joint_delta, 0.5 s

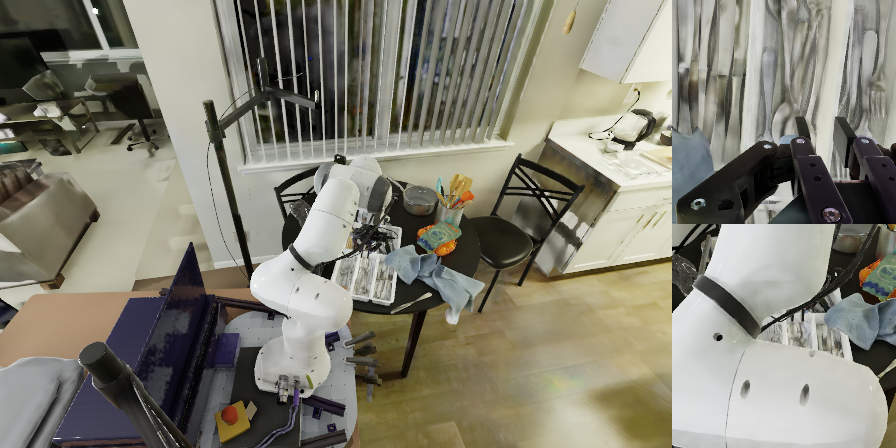R joints 61 54 6 -94 -5 138 -10, 560 -242 124, -16 10 -98, 19 98 7, 24. Camera -489 -61 1211, 76 -4 -65, -5 -100 0

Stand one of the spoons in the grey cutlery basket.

R528551469562475473525501
